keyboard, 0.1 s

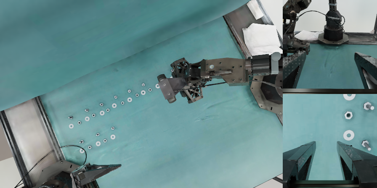R 143 689 108, -18 98 -5, -41 -3 91, 27. L -45 453 -161, 89 -3 45, 45 0 -89, 62. Camera 760, 0 99 11, 100 0 0

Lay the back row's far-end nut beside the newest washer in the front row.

R> d21 f1 w17 i1 q2 l1
